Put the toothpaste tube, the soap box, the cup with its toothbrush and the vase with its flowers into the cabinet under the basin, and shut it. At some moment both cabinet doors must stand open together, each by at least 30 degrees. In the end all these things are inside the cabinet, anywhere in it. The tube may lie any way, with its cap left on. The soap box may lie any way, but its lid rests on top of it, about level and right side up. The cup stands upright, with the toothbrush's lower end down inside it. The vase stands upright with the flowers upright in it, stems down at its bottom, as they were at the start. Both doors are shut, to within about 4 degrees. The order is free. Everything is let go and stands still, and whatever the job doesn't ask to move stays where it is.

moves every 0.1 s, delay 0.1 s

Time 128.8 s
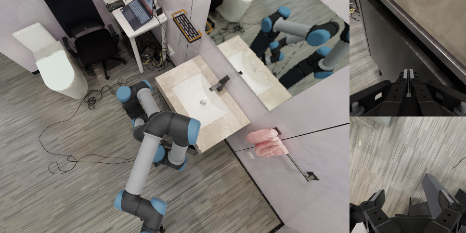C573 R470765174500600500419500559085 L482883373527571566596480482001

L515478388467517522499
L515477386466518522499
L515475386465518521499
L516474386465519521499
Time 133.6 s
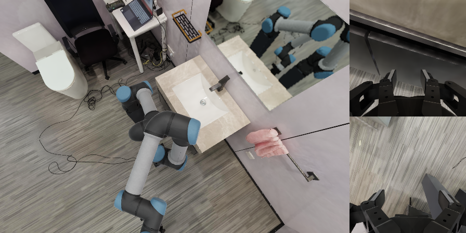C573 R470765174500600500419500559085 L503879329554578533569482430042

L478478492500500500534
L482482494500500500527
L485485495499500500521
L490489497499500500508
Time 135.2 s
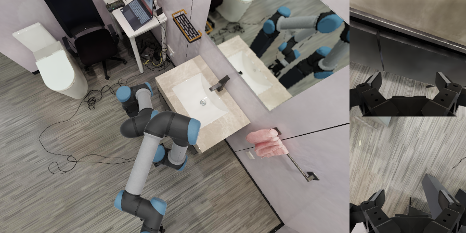C573 R470765174500600500419500559085 L496872327553579532569482430085

hold
hold
hold
hold
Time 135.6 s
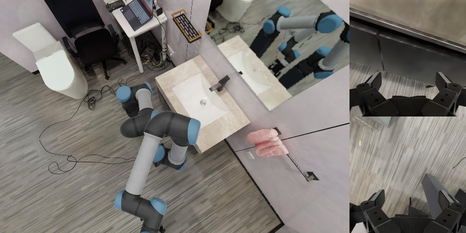C573 R470765174500600500419500559085 L496872327553579532569482430085

hold
hold
hold
hold
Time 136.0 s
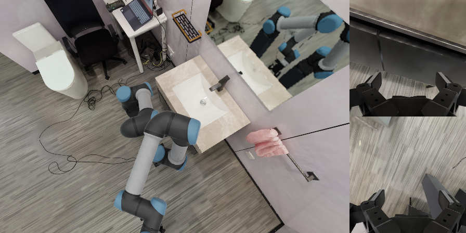C573 R470765174500600500419500559085 L496872327553578532569482430085

done
